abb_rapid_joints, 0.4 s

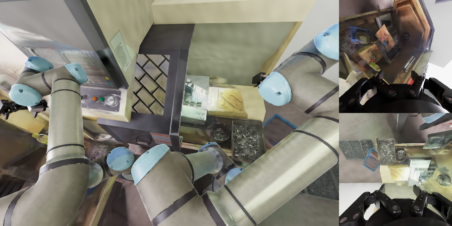R joints 44 -126 111 -96 -71 -40, 374 -350 538, 47 -1 -88, 3 100 0, 88. L joints 123 -117 111 -79 -37 -28, 49 724 546, -48 65 -59, -64 21 74, 88. Camera -116 -78 997, 53 21 -82, 22 -97 -11
T_ROB_R: MoveAbsJ [44.4,-126.3,110.8,-96.1,-71.5,-39.6], vmax, fine, tool0;
T_ROB_R: g_MoveTo 87.6;
T_ROB_L: MoveAbsJ [122.6,-117.3,110.7,-79.2,-37.0,-28.1], vmax, fine, tool0;
T_ROB_L: g_MoveTo 87.6;

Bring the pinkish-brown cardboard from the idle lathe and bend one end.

T_ROB_L: MoveAbsJ [140.9,-109.6,110.3,-78.7,-28.2,-26.8], vmax, fine, tool0;
